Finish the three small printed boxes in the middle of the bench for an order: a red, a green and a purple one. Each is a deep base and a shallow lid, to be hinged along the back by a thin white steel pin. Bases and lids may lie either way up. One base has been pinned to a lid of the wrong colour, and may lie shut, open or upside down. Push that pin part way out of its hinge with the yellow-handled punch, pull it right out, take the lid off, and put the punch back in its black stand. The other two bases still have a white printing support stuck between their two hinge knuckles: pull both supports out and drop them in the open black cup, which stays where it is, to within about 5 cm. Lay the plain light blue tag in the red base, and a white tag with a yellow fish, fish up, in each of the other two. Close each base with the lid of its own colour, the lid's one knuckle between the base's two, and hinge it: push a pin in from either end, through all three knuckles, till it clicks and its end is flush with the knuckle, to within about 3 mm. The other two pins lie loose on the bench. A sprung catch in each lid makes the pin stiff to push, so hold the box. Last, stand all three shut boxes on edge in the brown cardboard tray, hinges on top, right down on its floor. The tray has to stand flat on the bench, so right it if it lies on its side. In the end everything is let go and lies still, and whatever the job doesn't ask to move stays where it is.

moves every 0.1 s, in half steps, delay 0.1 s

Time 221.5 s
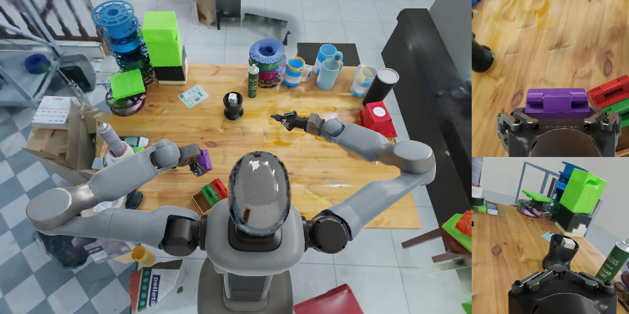C561 R537761448420535549539468586000e635686346 L464767391533586538526530408094e375678302

L457506444500480462490e552374381
L447508441500476460490e561384391
L445512433498474456490e560408413
L450520428494478458490
L459524436494482462490
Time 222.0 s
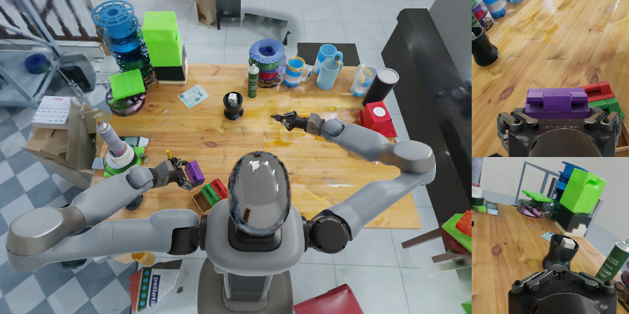C561 R537761448420535549539468586000e635686346 L455769376554571544547517414094e385658281

L459524442494484466490
L474518457495490476490
L481516471495494486490
L493506486498498492490
L498504494
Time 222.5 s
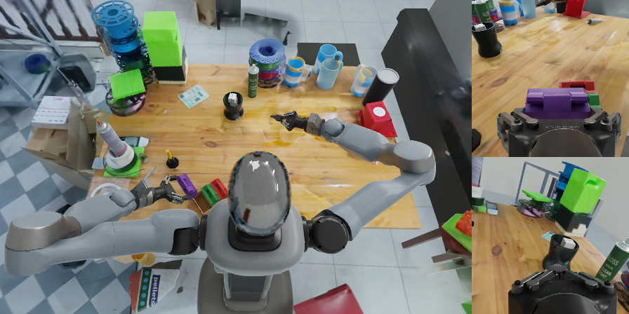C561 R537761448420535549539468586000e635686346 L448773365565560547557503418094e388655278

hold
L504500498
L504500498
L504500498
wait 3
L521502489
L539504476
L562508461
L570512457498502498490
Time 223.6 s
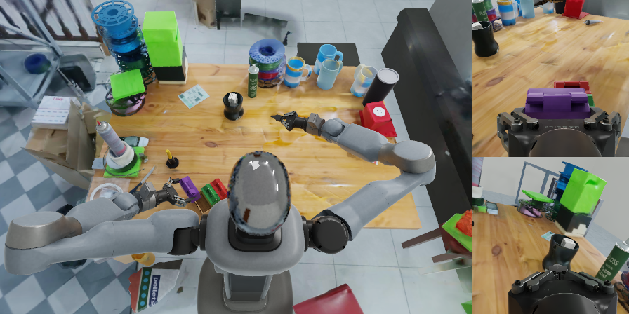C561 R537761448420535549539468586000e635686346 L452774362565559548558502418094e387655279

L552526467
L529540483
L512546497
L508544504
L504532506
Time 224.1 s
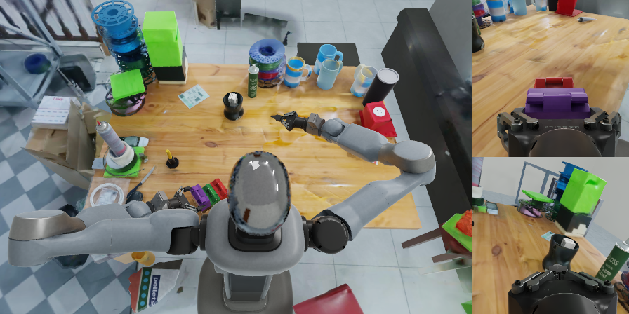C561 R537761448420535549539468586000e635686346 L462783357566559546557501418094e382662284

L502522504
L500514504
L500512502
L498514500e495508516
L498516500e493510516
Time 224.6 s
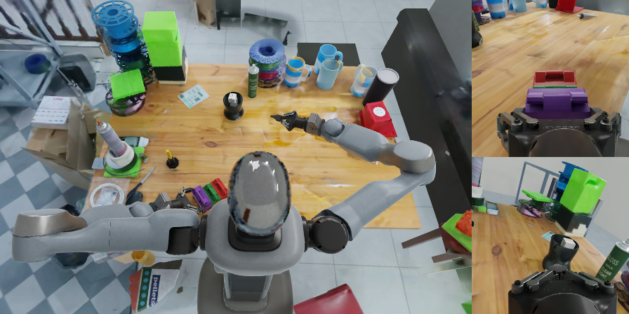C561 R537761448420535549539468586000e635686346 L463788357566559546557500418094e379667286

L498514502
L498510502
L498506502
hold
hold
